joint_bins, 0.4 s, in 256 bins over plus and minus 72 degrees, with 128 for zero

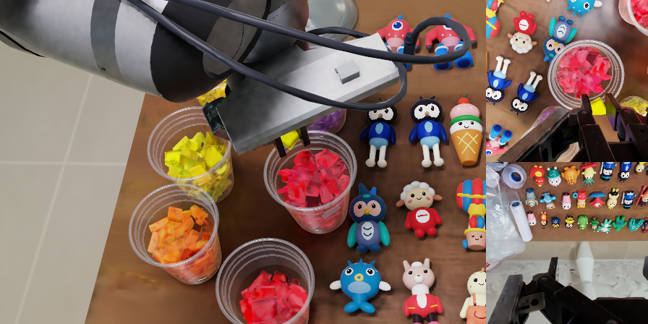R joints -2 -64 -8 -160 -5 126 -6, 346 -365 401, 48 -2 -88, 0 100 -2, 88. L joints 4 -3 -27 -147 -2 144 -52, 414 132 132, 1 0 -100, -51 86 0, 22. Camera 9 -16 754, 50 25 -83, 14 -97 -21

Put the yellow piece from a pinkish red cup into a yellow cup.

128 128 128 128 128 128 128 255 140 127 138 126 128 129 146 0
